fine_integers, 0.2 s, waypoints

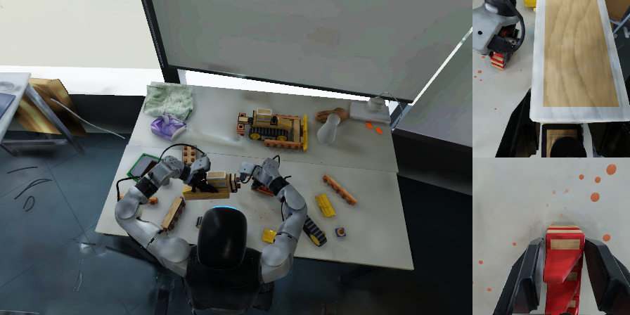R 358 -85 36, 7 25 -97, 96 -28 0, 31. L 261 57 200, -11 -85 -51, -96 -3 26, 31. Camera -153 -39 1107, 51 3 -86, 7 -100 0
35799,-8465,3553,-23723,-17834,-3048,3081,26139,5734,19996,16785,-13966,6649,3139

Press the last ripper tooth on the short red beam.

34957,-8824,2172,-23755,-17762,-2297,0,26150,5745,19981,16785,-13974,6645,0
